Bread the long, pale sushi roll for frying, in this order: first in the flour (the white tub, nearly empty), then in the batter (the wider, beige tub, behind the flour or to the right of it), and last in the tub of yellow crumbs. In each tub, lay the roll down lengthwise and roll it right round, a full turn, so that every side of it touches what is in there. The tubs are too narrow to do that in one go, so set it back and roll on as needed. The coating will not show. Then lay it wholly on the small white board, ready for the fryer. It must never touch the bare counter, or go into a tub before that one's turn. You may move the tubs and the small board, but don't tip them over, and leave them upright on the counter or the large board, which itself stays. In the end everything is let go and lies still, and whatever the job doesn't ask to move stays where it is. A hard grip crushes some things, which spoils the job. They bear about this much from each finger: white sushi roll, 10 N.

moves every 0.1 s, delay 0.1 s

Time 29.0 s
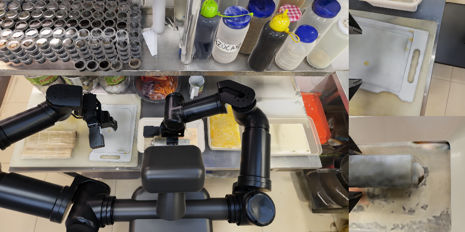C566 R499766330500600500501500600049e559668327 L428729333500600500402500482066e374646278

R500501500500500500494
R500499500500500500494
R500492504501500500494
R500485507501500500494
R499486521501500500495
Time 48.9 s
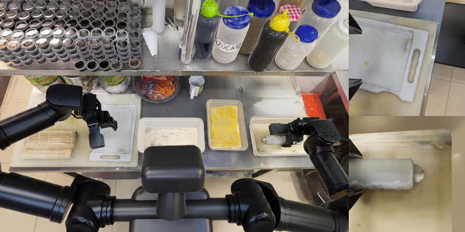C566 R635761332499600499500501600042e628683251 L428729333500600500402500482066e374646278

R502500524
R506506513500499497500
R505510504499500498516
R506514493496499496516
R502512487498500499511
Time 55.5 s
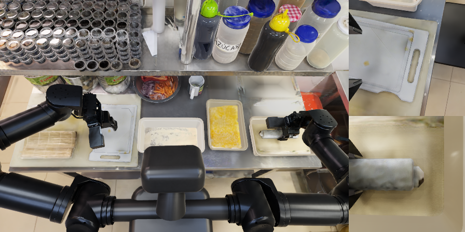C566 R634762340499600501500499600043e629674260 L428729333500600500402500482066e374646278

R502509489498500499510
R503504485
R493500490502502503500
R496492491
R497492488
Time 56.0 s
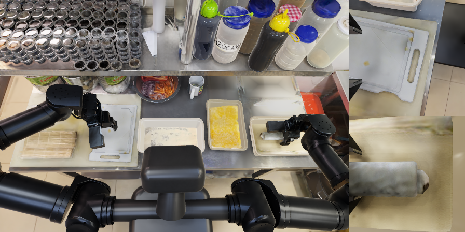C566 R635763335501600499499501600055e629680254 L428729333500600500402500482066e374646278

R498492487
R499492487
R499492487
R499494487
R499495488
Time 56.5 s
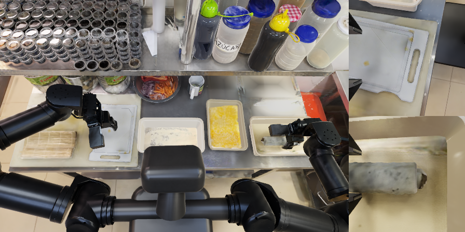C566 R635759329501600500500500600055e627687245 L428729333500600500402500482066e374646278

R499497489
R499498490
R499505499
R499513508
R499516507499500500496
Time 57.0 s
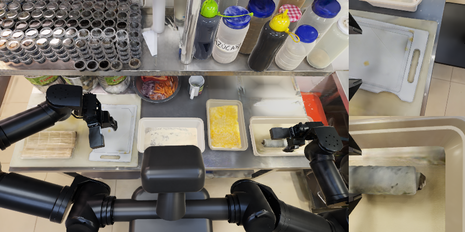C566 R634759326500600500500500600055e626689241 L428729333500600500402500482066e374646278

R500515504
R500508502500500500494
R500502501500500500494
R500499501500500500494
R500500501500500500494
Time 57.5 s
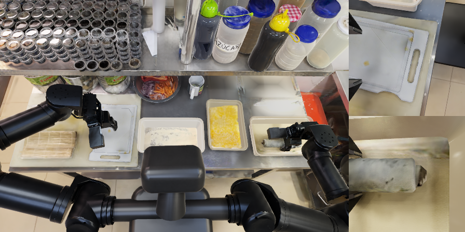C566 R634764328500600500500500600048e627687245 L428729333500600500402500482066e374646278

R500500501500500500494
R500500500500500500494
hold
hold
hold
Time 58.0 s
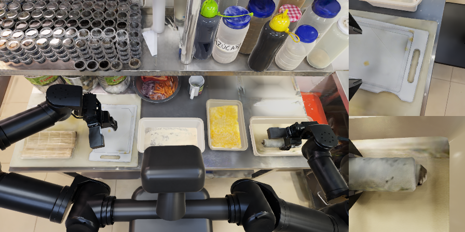C566 R634764328500600500500500600041e627687245 L428729333500600500402500482066e374646278

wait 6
R498500500
R496500500
R496493504
R498486507
R499486526
R499490542
R503499533
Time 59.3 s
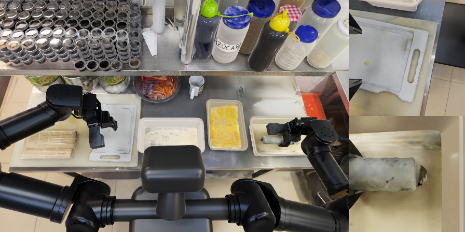C566 R632761334498600499500501600040e628683250 L428729333500600500402500482066e374646278

R507505519500499497500
R506510503499499498516
R509510493497498496516
R503510490499500499511
R501504491
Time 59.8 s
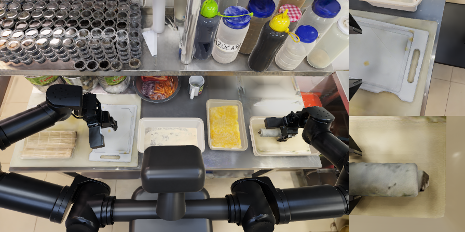C566 R634764340500600500499500600054e628664266 L428729333500600500402500482066e374646278

R498498492
R496491494
R502486489e498566454
R504485489e498590442
R495485495e496600440
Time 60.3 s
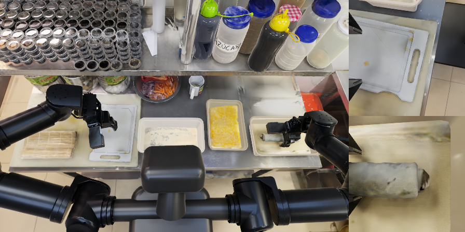C566 R635763332501600498500502600056e629660263 L428729333500600500402500482066e374646278

R490483498503499501500e493600443
R490483496503499501500e491600445
R490484495503499502500e488600446
R492486495503499502500e487600448
R493488495503500502500e485598451
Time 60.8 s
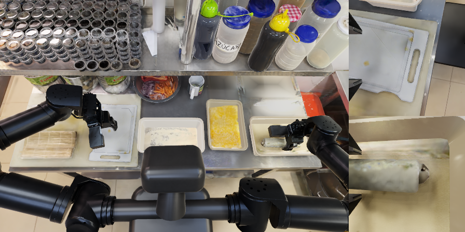C566 R635760328502600497500503600056e630665254 L428729333500600500402500482066e374646278

R492491499503500502500e485595458
R490494503503500502500e485590466
R487497507504499503500e485583474
R484499510504499504500e486575482
R479502515504498505500e487562492
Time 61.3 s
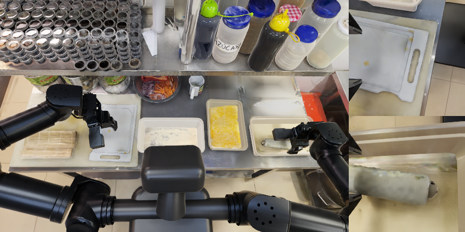C566 R639757322504600496501504600056e629674244 L428729333500600500402500482066e374646278

R477503518504498505500e490545501
R483500517504499504500e494524504
R494497511503500502500
R499499503
hold
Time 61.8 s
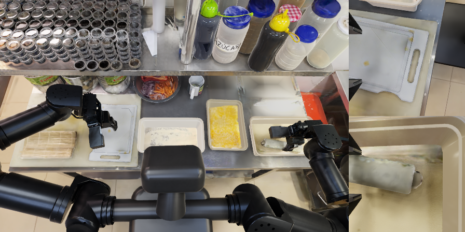C566 R634757327500600499499501600056e626688242 L428729333500600500402500482066e374646278

hold
R499503499500507500500
R499506497500513500500
R498510497500513500500
R499514498500511500500
R498513499500505500495
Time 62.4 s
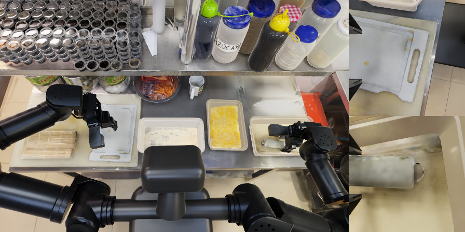C566 R634761326500600499516501599056e626689242 L428729333500600500402500482066e374646278

R498510499500501500495
R500506500500500500494e502495501
R501504500500501500494e502494502
R502501499500500500494
R501499498500500500494
